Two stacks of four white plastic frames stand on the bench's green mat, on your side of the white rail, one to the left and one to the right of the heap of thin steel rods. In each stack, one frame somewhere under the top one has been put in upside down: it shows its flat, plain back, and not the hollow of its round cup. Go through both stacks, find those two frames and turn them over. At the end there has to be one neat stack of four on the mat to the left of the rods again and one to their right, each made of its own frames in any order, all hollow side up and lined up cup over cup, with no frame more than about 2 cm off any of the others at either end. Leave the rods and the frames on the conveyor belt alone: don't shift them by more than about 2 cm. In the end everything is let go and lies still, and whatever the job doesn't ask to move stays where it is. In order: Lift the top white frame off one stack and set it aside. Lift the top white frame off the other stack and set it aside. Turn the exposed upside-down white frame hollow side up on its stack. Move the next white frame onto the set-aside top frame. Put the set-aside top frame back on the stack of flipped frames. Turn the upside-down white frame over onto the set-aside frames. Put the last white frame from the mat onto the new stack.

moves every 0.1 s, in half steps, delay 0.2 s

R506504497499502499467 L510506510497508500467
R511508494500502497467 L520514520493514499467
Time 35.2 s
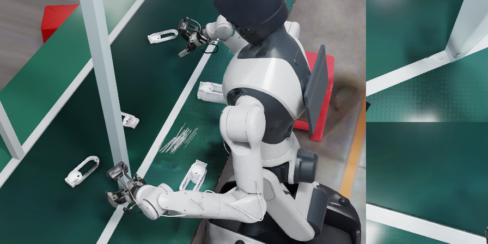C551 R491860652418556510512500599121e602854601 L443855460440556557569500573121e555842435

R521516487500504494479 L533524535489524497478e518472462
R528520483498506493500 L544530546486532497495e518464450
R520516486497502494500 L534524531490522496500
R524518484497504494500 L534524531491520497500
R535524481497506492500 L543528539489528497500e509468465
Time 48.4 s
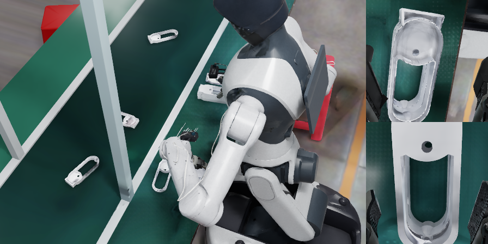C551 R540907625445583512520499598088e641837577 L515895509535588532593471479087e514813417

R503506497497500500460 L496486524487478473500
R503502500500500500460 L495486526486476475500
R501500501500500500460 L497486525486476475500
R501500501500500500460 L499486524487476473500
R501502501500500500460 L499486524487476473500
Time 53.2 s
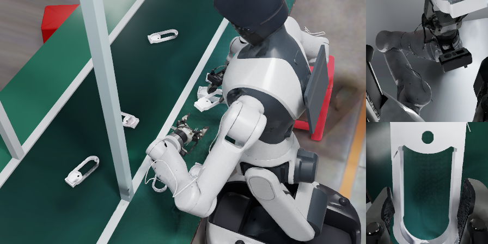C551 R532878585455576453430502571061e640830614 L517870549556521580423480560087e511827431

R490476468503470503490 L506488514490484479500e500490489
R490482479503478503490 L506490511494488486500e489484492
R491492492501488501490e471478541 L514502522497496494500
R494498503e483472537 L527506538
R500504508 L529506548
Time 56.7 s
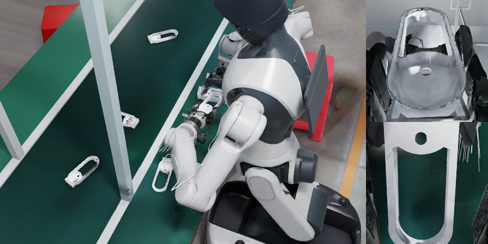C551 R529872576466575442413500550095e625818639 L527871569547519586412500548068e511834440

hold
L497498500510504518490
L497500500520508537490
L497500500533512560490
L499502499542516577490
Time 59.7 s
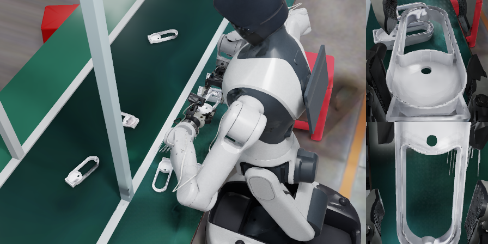C551 R529872575469574440410498543074e622816642 L527870569548518586588500452067e512835440

R500500500500500500460
R500500500500500500460
R500500500500500500460
L500498500500500500521
L500498500500500500521
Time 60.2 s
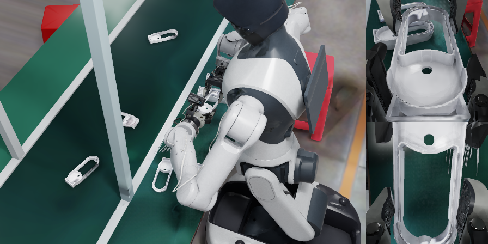C551 R529872576469574440410498543061e622815643 L527870569548518586588500452067e512835440

L500500500500500500518
hold
hold
hold
hold
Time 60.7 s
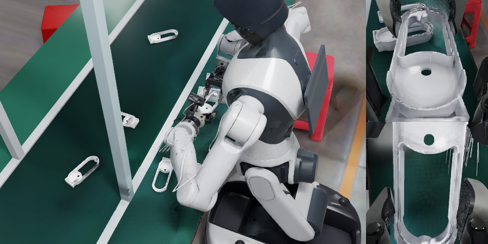C551 R529872576469574440410498543061e622814643 L527870570548518586588500452086e512834440

R509504520 L493500487
R517510537 L487496476
R525520555503506497490 L477490455e485466466
R526524556501510496490e524436510 L470486442e484458456
R522520538501508496490e516456507 L477494458
R514524522503516494490 L484500456494500503500
R506524517501528496490 L481502442490500504500
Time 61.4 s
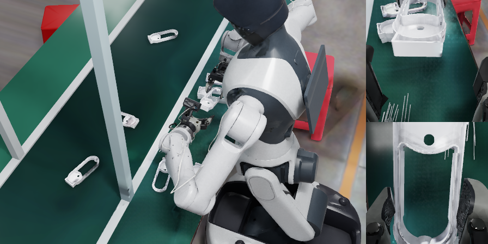C551 R532874585466573441412497547061e627805644 L522868561547518586588500452086e510829434

R504514507500520497490 L484504456492498503500
R504514507499522496490 L494514463487498507500
R500520514501532496490 L499526455479498510500
R504526516500538494490 L495532445475498512500
R504526516500536494490 L496530443475498512500
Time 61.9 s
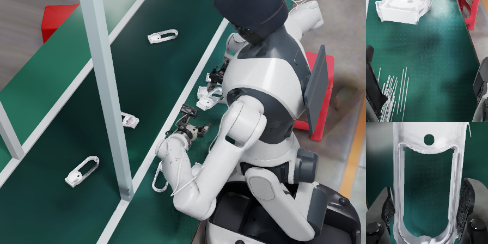C551 R533879590457575450423499564061e633806640 L518871549545529584588499453086e510821426

R504526516500536494490 L496530443473498513500
R504526513500536494490 L498532442473498513500
R506526511499536496490 L499532443475498512500
R506526511500536497490 L499532443475498512500
R506528511500536494490 L501532445475498512500
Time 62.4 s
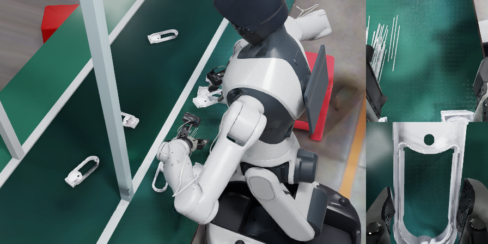C551 R533886595446578467449501586061e641811631 L516880535538554575589499455086e511812418

R504526510500536494490 L501532445475498512500
R502524513500536497490e516534449 L502532443473498510500
R502524513499536496490e515536447 L501532442473498510500
R502526513499538496490 L501530445475498512500
R500522511500532497490 L501528450479498510500
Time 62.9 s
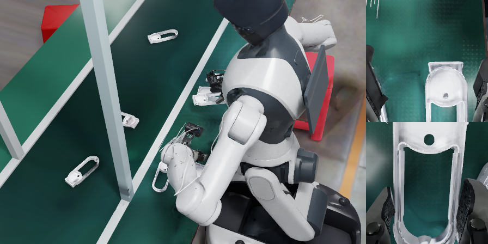C551 R534892600442580487480501598061e645818621 L514889520529574561590499457086e513805414

R500518506499522496490 L505518466486500506500
R500514508500518497490 L502516472487500504500
R500512508501518499490 L503514475487498504500
R501512504500516497490 L503514477489498506500
R500510503499512499490 L507510482492500503500
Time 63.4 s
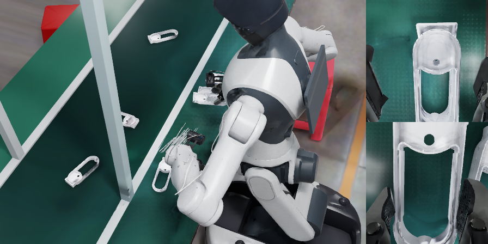C551 R534897604442582502504500600061e646824613 L513895510522585548591500459086e514801412

R500508506499510499490 L504508484493500502500
R501506504499508499490 L504506490
R500506503500506500490 L506504491496500501500
R500508503501508499490 L504506490
R500508503501508499490 L503506489496500501500
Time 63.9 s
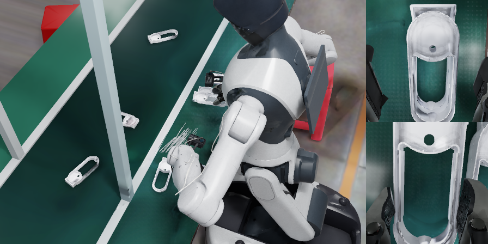C551 R534899605444582507513501599061e646826609 L513898506519588543591500460086e514801412

R500506503499508499490 L504508487493500502500
R503504503499506499490 L504506490
R501502501 L504500499
L506500500
L504500501
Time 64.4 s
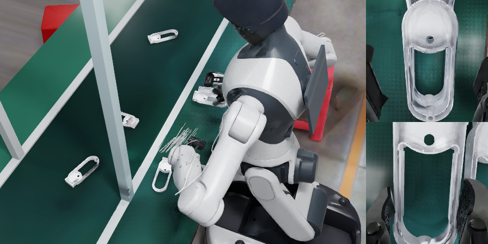C551 R534900606445583510519500598061e646828607 L513899504517590539591500459086e514801412

L504500501
L504500501
L504500501
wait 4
R506500520 L498506493
R513502538500498500490 L496512487
R523502559503496500490 L490520479
R529502570 L490524476
R529502568501496499490 L490524476
R525516558 L490528476
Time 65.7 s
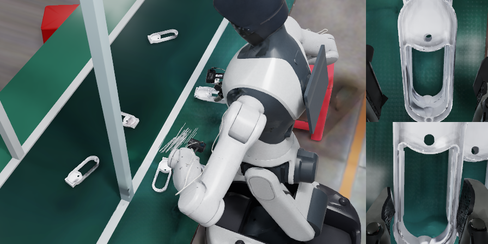C551 R537900613444583509517501599061e647824609 L512901502518590540591500459086e514801411

R522528552 L488534475
R515534531 L491530480
R506534514501498499490 L494526486
R500526500 L497518492
R499518499 L497516492
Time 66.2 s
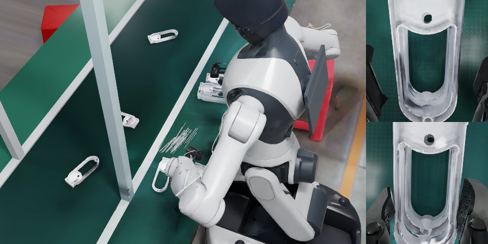C551 R542906625445583509516500599061e649821611 L510908497518590539591500459086e515801411

R499508499501500501528 L496508496500500500460
R499502499500500500528 L497504497500500500460
R503502497499500499522 L499502499500500500460
R500500497500500500505 L499502499499500501460
L499502499499500501460
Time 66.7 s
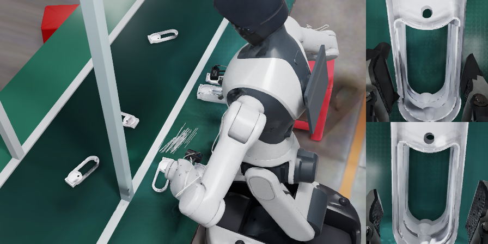C551 R542909625445583509515500599085e648822612 L510910496518590539591500459062e515802412

L497502497500500500460
hold
R499478499 L497498497
R500458500 L497494497
R502454527 L497490497
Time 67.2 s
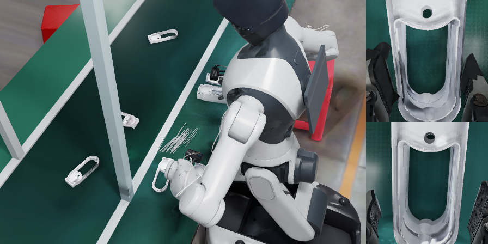C551 R541908625445583509515500599087e648822612 L510910496518590540591500459062e515802412

R506460551500502497500e506488503 L497484500
R507478571e499496507 L494482503
R504492576501504499500 L494484503
R507500582501506499500 L494484503
R504498557 L493488502
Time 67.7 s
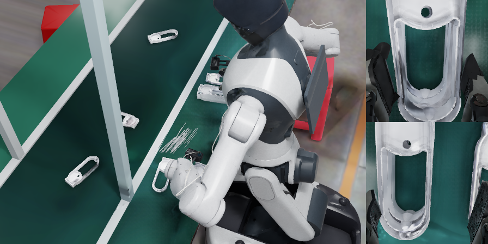C551 R542900634446584508516501599087e649819613 L510908496518590539591499459062e515801411

R502502552503502497500 L492488503
R503506551 L492488503
R502504555501504499500 L492488503
R502502544 L493490502
R500502537 L493492502
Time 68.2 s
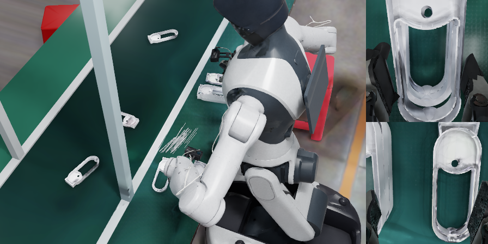C551 R543901648447584509518500598087e647819617 L510906496518590539591499459062e515799411

R500508525 L494494503
R499512516 L494494503
R500514506 L494494503
R502514507 L494494503
R502512507 L493494502
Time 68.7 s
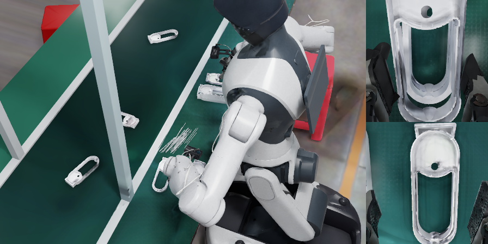C551 R543903654447584510519500598087e645820619 L509905496518590539591499459062e515799411

R500512506 L493494502
R500512506 L494496503
R500508506 L496496501
R499504504 L496496501
L497496503
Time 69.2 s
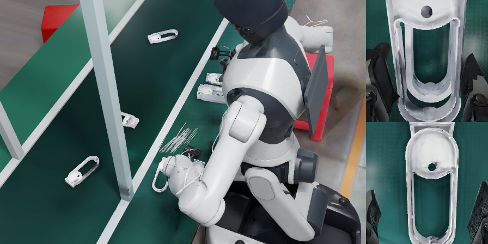C551 R544906655447584510519500598087e644821619 L509904496518590539591499459062e515799411

hold
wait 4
R506504500500500497500 L479500507499496501490
R510510498 L459502513499492501490
R514514500 L439502522501490501490
R517518497 L431502525500490500490
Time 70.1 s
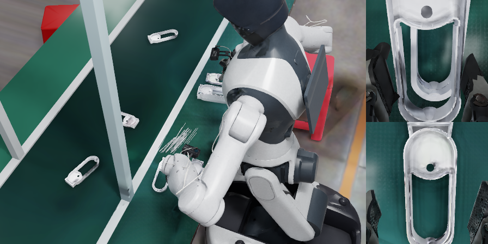C551 R544906655448585510519500598087e644821620 L506903498517590539592499461062e514800411

R518520496 L430502526499490501490
R520522494 L428502528500490503490
R518522496 L430504526500490503490
R518524496 L430504526499490501490
R518524496 L442522522499490501490
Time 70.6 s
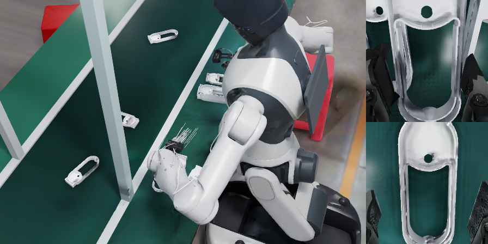C551 R547910655448585511519499598087e645821619 L490904504513591540595500469062e510806416

R516526496 L451540519500492503490
R513522496 L476544510
R508518497 L494538503
R506514497 L503530500
R506512497 L504524499
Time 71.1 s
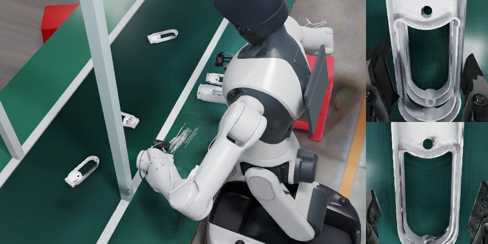C551 R550916654448585510519500598087e645822618 L478910508509591540597501475062e507814423

R503506497500500500460 L504514499500500497526
R501502499500500500460 L504508499500500497526
R500500500499502501460 L504504499499500499521
R500500500500502500460 L503504500500500500505
R501500499500500500460 L503502500
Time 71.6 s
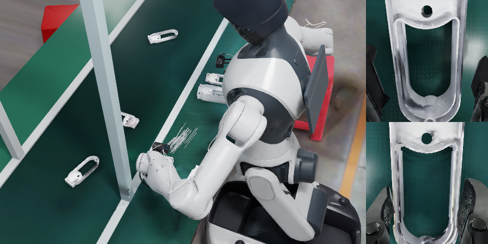C551 R551918654448585510519499598062e645822617 L478914508510591540597500475085e507816424

R501500499500500500460 L504502501
L503502500
R500494500 L503482500
R500486500 L503460500
R500472500 L520452497500502500500
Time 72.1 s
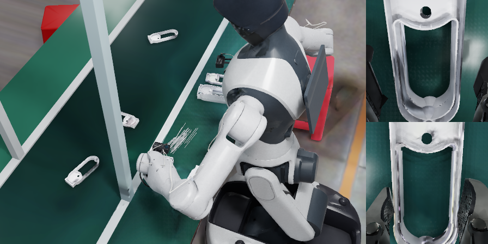C551 R551918654448585511519500598062e645822617 L478914508510591540597500475087e507815423

R501462501 L541454495501506501500
R500458503 L562472494500510500500
R499458501 L571488491500510500500
R499458501 L575496489500510500500
R500472500 L552498492499506499500
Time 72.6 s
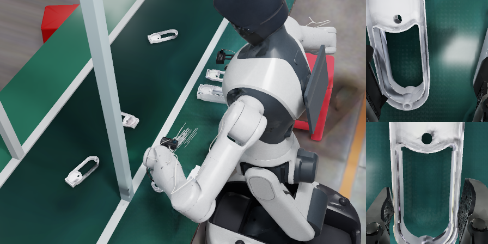C551 R551910654448585511520500598062e647819616 L488905507512591540596500471087e509809418

R501478499 L548498494499506499500
R501478496 L551496494500506500500
R497476497 L555498492501508499500
R497480497 L545498494500506500500
R499484499e504504490 L534498494500504500500
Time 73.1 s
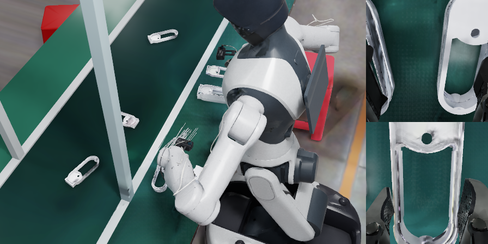C551 R551903653448585511519500598062e649817616 L502904505514591539593500464087e512806415

R499488499e503504491 L530498495
R497488500 L523498497500502500500e511502494
R497490500 L520498497e511504494
R500494500 L513498498500502500500
R500494500 L511498500
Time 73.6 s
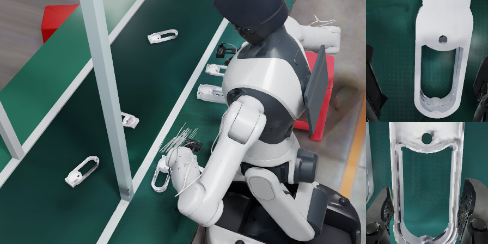C551 R550900653448585511519500598062e650816614 L510904504516591538592500462087e514805413

R500494500 L510498498500502500500
R500494500 L511500497
R500494500 L511500497500502500500
R500496500 L508498500
hold
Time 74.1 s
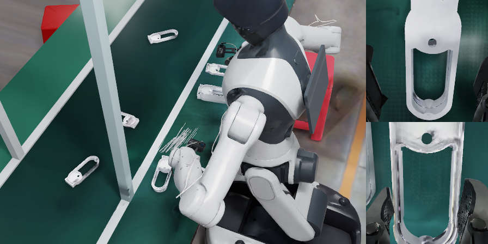C551 R550899652448585511519500598062e650816614 L513903504517591538592500460087e515805413

hold
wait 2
R494498483 L497506494
R488498466499500501490 L496510490500502500500
R484500442499496504490 L491516483499504501500
R481502431 L491518480
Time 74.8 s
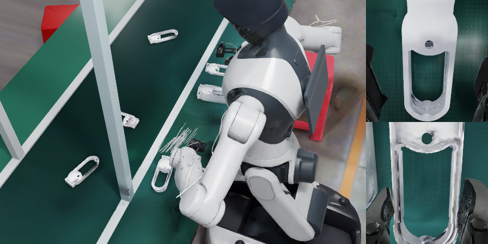C551 R550898651448585511520499598062e651816613 L513904504517591538591500460087e515805412

R481502437 L494516483
R479500435499498504490 L493520482499502499500
R477498432500498506490 L491524480499504499500
R479498435 L491522483
R481508448499498504490 L493520487
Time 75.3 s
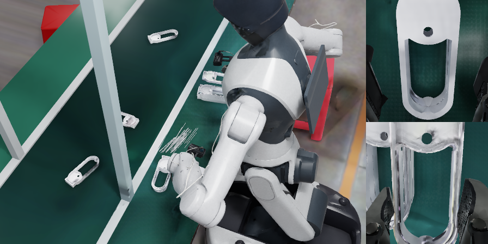C551 R545898636446583511519499598062e651818610 L512908499518591537590500457087e515804412

R484520456e493524482 L496522487
R490528470e493522485 L497522489
R494528489 L497520492
R497522500 L497514494
R497516500 L498512493
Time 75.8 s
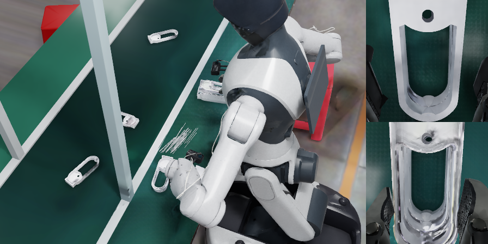C551 R542902625444582510518500598062e651821606 L510913496518591537590500457087e516806413

R497508500501498501527 L500508497500502500460
R499504499501498501527 L501504499500502500460
R499502499500500500521 L500500500501500499460
R501502499500500500505 L500500500500500500460
L499502499500500500460
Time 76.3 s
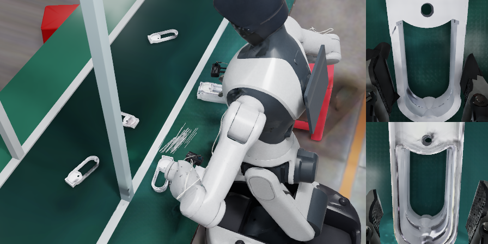C551 R542904625443582510517500598085e650822606 L510915496518591537590500456061e516806413

L499502499500500500460
hold
R500480500 L499496499
R499458499 L499492499
R496436496499498501500 L500486500
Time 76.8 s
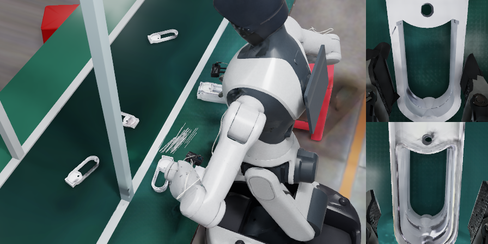C551 R542904625444582510518500598088e650822606 L510915496518591537590500456062e516806413

R497428492499494504500 L500482503
R497436492500494506500 L497482503
R495458476497486511500 L494476503
R492472456493478518500 L494468503
R492482448490474521500 L497466503
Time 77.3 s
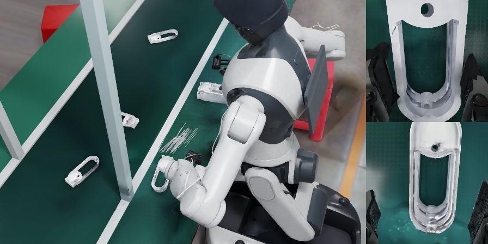C551 R541890623440580506513502599088e654816606 L510912495518591537590500456062e516804412

R491484444490472521500 L497468503
R494488446490472521500e506490494 L497474503
R494490449492474520500e503496497 L496480504
R497496469494486511500 L497488503
R498496473494486509500 L497494503
